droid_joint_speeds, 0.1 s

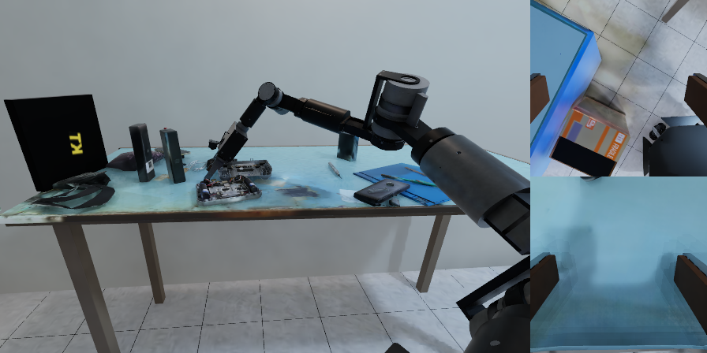R joints 22 69 -15 -38 134 75 -45, 795 -321 20, 30 53 -79, 87 -50 0, 62. L joints -37 70 -37 -70 -96 135 -57, 538 428 217, 31 -2 -95, -4 -100 1, 74. Torso joints 254. Base. Head -36 22. Camera 110 -26 291, 75 -55 -37, -59 -81 0

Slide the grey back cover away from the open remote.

[0.01, -0.03, -0.01, -0.05, 0.00, -0.01, 0.00, 0.16, 0.00, 0.00, 0.00, 0.00, 0.00, 0.00, 0.00, 0.00, 0.000, 0.000, 0.000, 0.00, 0.00, 0.00]
